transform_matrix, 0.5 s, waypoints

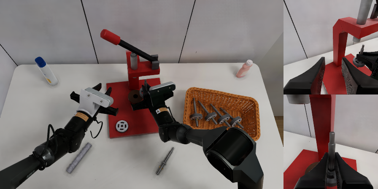R 449 -22 149, 91 34 -26, 35 -94 0, 10. L 391 124 246, 89 -37 -26, -39 -92 -2, 31. Camera 6 5 927, 47 -1 -88, -2 -100 0
right matrix: 0.239 0.350 0.906 0.449 0.093 -0.937 0.337 -0.022 0.967 0.003 -0.256 0.149; gripper: 0.010
left matrix: 0.233 -0.392 0.890 0.391 -0.123 -0.920 -0.372 0.124 0.965 -0.023 -0.263 0.246; gripper: 0.031

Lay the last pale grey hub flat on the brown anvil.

right matrix: 0.187 0.353 0.917 0.453 0.058 -0.935 0.349 -0.088 0.981 -0.012 -0.195 0.173; gripper: 0.000
left matrix: 0.245 -0.390 0.888 0.386 -0.128 -0.921 -0.369 0.117 0.961 -0.023 -0.276 0.214; gripper: 0.040
